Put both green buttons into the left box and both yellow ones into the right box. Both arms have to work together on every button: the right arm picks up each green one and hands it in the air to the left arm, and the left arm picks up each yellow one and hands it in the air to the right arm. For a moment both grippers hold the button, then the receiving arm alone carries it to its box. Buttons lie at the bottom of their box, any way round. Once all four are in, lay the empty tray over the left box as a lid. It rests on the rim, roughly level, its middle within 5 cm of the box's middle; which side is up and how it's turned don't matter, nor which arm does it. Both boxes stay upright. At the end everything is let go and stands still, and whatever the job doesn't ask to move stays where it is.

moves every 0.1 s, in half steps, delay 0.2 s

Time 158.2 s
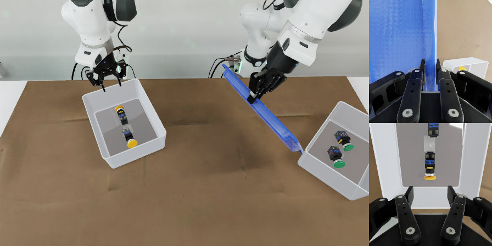C555 R435674409500600499410500456058e419587527 L552634364465592482419461456017e596583494

L498478510
L498484510
L497490512
L497492512
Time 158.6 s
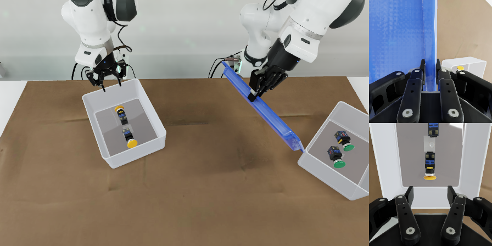C555 R435674409500600499410500456058e419587527 L552632364465592482419461456017e596584493

L497494512
L497492512
L499492512
L502494508
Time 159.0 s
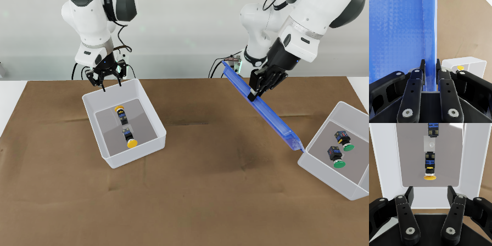C555 R435674409500600499410500456058e419587527 L551632364465592482419461456017e596584493

L504496506
L506498506
L506498504
L504498504
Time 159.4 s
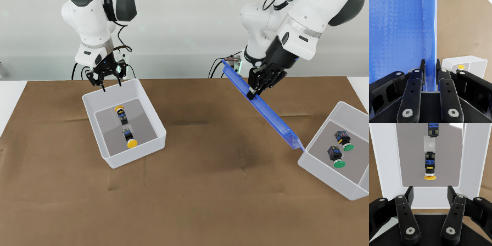C555 R435674409500600499410500456058e419587527 L551631364466592483419462456017e596584493

L502498506
L500498506
L500498506
L500500504
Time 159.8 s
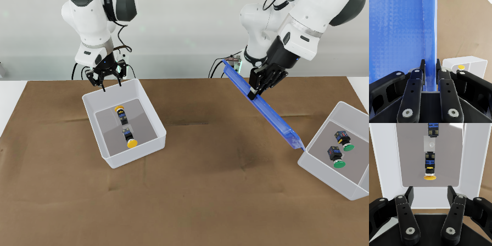C555 R435674409500600499410500456058e419587527 L552631365466592483419462456017e596584493

L500502504
L500504502
L500504502
L500504502
